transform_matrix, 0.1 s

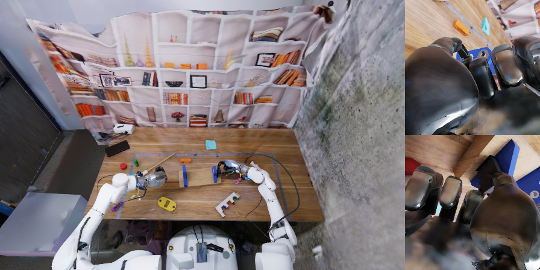R 584 -111 77, -16 86 -49, -99 -13 8, 20, tips 44 -151 237, 45 -180 235, 36 -146 143, 59 -145 137, 72 -151 119. L 519 256 186, 83 4 -55, 4 -100 0, 0, tips -34 172 214, -38 179 217, -21 159 126, 2 160 127, 18 171 111. Camera -65 37 1289, 62 -3 -78, -2 -100 2
right matrix: -0.004 -0.988 -0.157 0.584 -0.499 -0.134 0.856 -0.111 -0.866 0.082 -0.493 0.077; gripper: 0.020; thumb: 0.044 -0.151 0.237; index: 0.045 -0.180 0.235; middle: 0.036 -0.146 0.143; ring: 0.059 -0.145 0.137; little: 0.072 -0.151 0.119
left matrix: 0.550 0.045 0.834 0.519 0.024 -0.999 0.038 0.256 0.835 -0.001 -0.551 0.186; gripper: 0.000; thumb: -0.034 0.172 0.214; index: -0.038 0.179 0.217; middle: -0.021 0.159 0.126; ring: 0.002 0.160 0.127; little: 0.018 0.171 0.111

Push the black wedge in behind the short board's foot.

right matrix: -0.004 -0.986 -0.165 0.584 -0.496 -0.141 0.857 -0.110 -0.868 0.086 -0.488 0.075; gripper: 0.000
left matrix: 0.550 0.045 0.834 0.519 0.024 -0.999 0.038 0.256 0.835 -0.001 -0.551 0.187; index: -0.038 0.179 0.216
